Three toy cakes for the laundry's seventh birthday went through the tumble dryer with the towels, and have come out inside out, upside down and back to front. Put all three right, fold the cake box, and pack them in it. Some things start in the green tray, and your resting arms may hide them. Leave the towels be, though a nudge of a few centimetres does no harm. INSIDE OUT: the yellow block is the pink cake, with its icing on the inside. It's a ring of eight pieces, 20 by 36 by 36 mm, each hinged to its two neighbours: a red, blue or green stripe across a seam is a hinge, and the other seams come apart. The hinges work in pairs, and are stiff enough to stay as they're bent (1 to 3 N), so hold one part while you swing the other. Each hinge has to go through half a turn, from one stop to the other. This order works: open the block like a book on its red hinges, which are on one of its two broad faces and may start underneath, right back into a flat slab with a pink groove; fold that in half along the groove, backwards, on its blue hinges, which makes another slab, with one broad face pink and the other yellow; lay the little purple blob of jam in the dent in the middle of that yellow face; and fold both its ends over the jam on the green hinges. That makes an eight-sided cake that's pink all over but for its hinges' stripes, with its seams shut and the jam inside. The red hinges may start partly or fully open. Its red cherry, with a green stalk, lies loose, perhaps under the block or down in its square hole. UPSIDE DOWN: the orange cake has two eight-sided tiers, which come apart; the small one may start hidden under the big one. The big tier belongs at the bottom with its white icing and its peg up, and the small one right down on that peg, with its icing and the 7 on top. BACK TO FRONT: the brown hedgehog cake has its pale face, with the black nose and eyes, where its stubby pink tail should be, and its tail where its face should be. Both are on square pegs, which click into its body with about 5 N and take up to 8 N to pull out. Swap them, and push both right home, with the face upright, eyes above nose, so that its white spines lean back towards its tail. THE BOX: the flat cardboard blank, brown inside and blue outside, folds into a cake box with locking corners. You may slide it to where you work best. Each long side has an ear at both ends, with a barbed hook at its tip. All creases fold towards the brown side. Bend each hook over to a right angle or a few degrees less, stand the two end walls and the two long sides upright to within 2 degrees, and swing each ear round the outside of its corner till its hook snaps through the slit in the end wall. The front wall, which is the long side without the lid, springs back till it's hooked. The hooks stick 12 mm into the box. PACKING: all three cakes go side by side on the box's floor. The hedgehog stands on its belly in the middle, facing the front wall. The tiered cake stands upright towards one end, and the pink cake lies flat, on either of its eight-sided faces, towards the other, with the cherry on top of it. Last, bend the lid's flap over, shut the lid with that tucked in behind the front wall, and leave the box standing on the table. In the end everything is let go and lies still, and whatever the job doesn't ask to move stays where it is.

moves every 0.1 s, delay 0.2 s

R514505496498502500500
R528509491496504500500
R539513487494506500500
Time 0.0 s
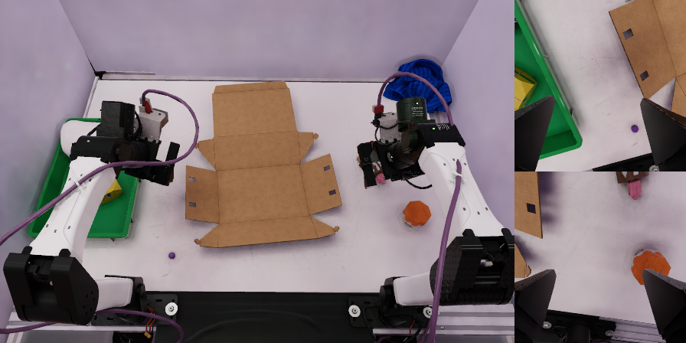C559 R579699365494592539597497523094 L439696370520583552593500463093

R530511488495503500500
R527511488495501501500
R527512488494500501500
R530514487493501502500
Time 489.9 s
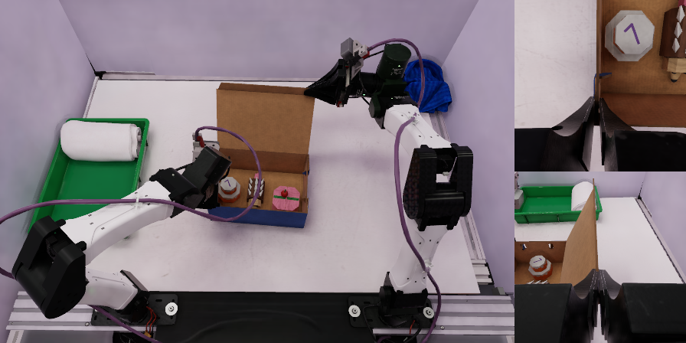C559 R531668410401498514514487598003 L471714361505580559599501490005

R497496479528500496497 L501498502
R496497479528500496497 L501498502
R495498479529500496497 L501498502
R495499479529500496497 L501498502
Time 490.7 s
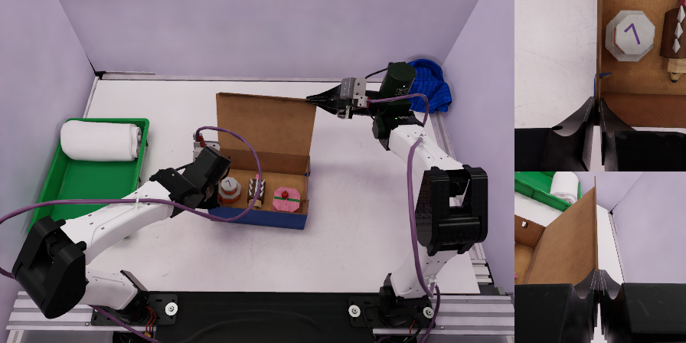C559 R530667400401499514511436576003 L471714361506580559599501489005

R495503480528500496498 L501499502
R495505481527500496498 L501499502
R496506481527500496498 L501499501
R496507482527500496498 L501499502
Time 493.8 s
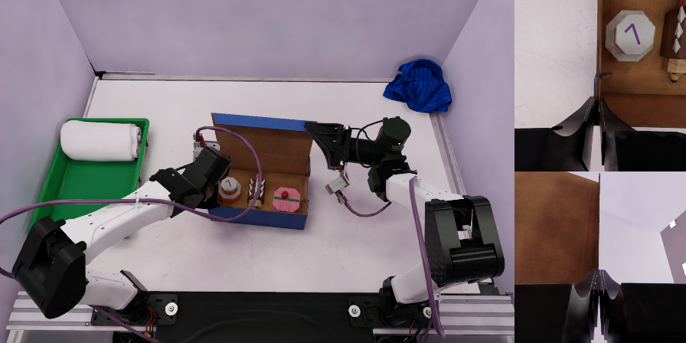C559 R528671383401500515494409458003 L471714361506580559599501489005

R497509494496498500498 L501498502
R497509495496499499498 L501499502
R498509495495499499498 L501499502
R498509495495499499498 L501499501
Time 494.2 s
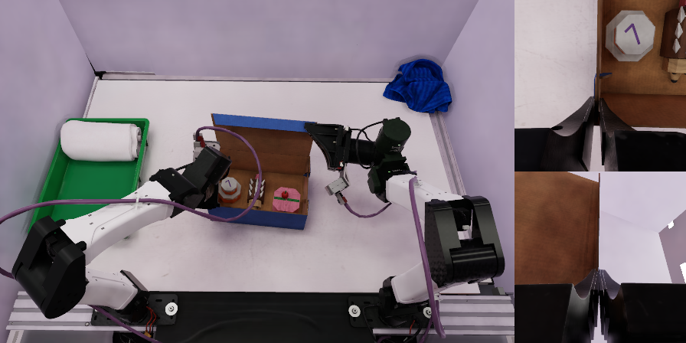C559 R528671382401500515494410457003 L471714361506580559599501489005

R497509495495498500498 L501499501
R497509495495498500498 L501499501
R497509495495498500498 L500499502
R497509495495499500498 L500499502
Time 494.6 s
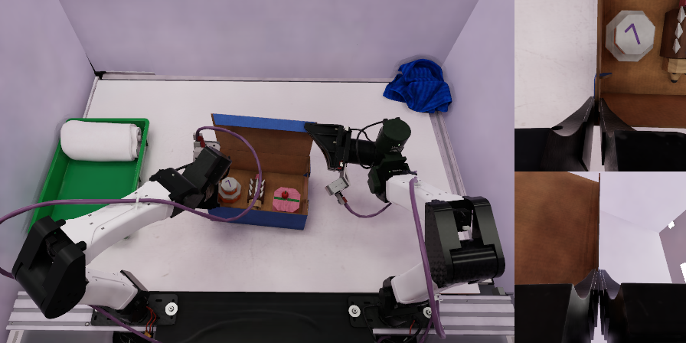C559 R528671382401500515493410457003 L471714361506580559599501489005

R498509496495499500498 L501499501
R498509496495499500498 L501499501
R497509496495498499498 L501499502
R497509496495498499498 L501499501
R497509496495498500534 L500499502501499499531
R498509496495499500534 L500499502501499500531
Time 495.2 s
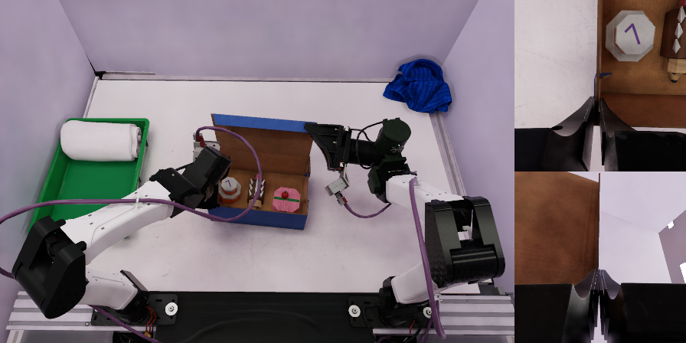C559 R528671382401500515493410457003 L471714361506580559599501489005

R498509496495499500529 L501499501500499500528
R499509498495499500500
R500507498495499500500
R500506498496499500500
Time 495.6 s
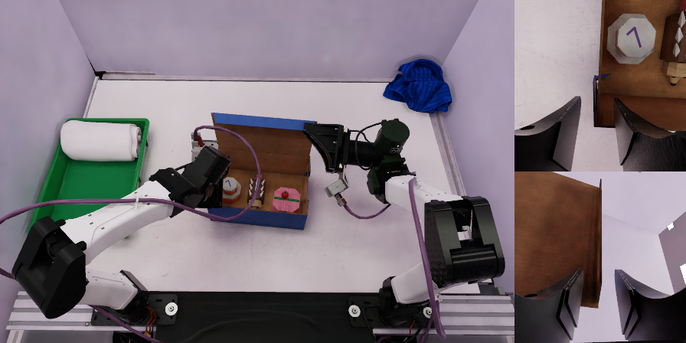C559 R528672381401500514494410457035 L470714361505580560600500492035

R500506498496499500500 L501499500500503501500
R500506499496500500500 L501499500500503501500
R500506499496500500500
R514504496496505500500 L501493499
R528502493496509500500 L501487499
R537500490494514501500 L501481499
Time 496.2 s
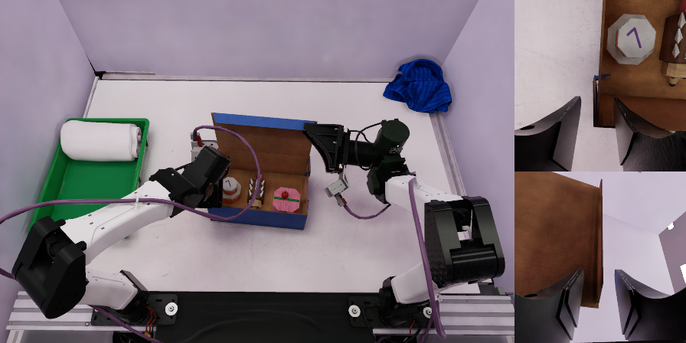C559 R528672381401500514494410457035 L470714361505580560600500492035

R541498491492518503500 L501476500
R526505492485517506500 L501475498
R512513494478516510500 L499476497
R502517496475514513500 L499476496500503501500
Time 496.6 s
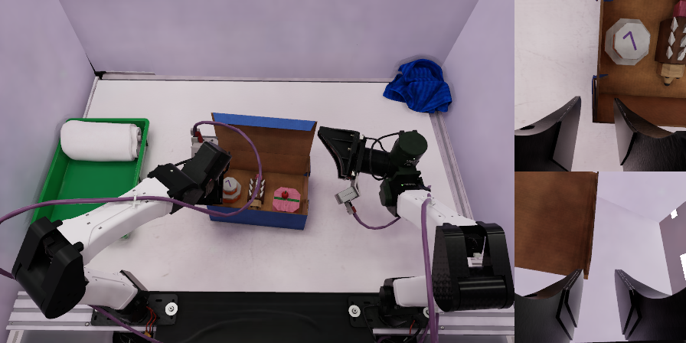C559 R537669376403499525490410458035 L471710362505580560600500492035

R497516497474514515500 L499475496500503501500
R495512497475514516500 L501475497501504501500
R496509497475516517500 L502474498502505501500
R497509497475516517500 L503475499503506500500
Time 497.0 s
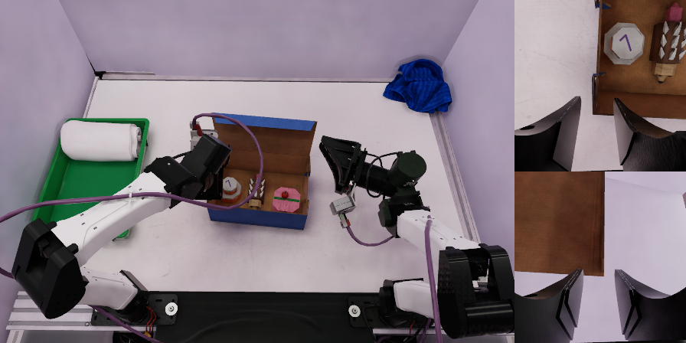C559 R536675372407496537496402481035 L471703363505580560600500492035

R498511498475517518500 L505475499504507500500
R499513500474517517500 L508471501506508500500
R499516500473517517500 L511467503507510499500
R500517500473518517500 L512464505509511499500
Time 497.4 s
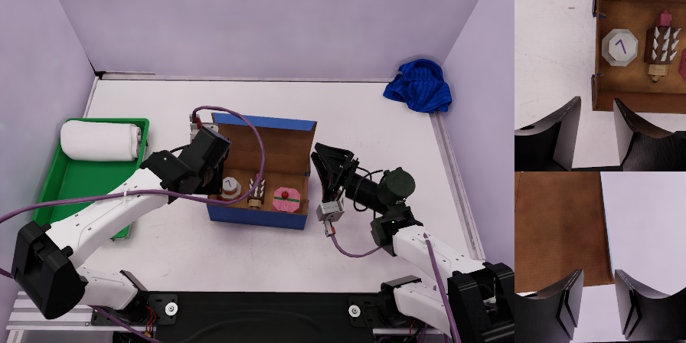C559 R531676368412491547510400499035 L472698364507578562599500489035

R501519500472518517500 L512464505509511499500
R502522500471518516500 L513464504509512498500
R503523501471518516500 L515463505510512498500
R503523500472518516500 L516463505510512498500
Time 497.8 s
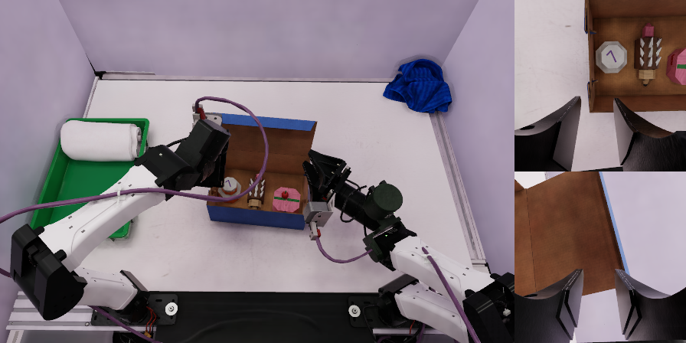C559 R527678365419490558525405518035 L475690366512573567598500482035

R502523499472518516500 L518462505510513497500
R502523498472519516500 L519461507511513496500
R502520498473519516500 L519461508511513496500
R502516498475519517500 L521462509510514496500
